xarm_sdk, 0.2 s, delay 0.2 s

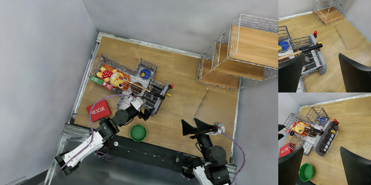R 245 -160 320, 87 43 -24, 30 -85 -44, 81. L 285 67 312, 74 -64 -19, -60 -76 24, 75. Camera 172 93 1117, 19 4 -98, 23 -97 0
right.set_servo_cartesian([244.7, -159.6, 320.0, -118.9, -59.8, -37.8])
right.set_gripper_position(846)
left.set_servo_cartesian([285.4, 66.5, 312.2, 127.4, -72.2, 13.2])
left.set_gripper_position(782)

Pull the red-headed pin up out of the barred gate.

right.set_servo_cartesian([258.8, -155.0, 296.3, -130.2, -65.9, -12.8])
right.set_gripper_position(750)
left.set_servo_cartesian([332.4, 33.8, 274.5, 162.0, -66.2, -28.4])
left.set_gripper_position(616)
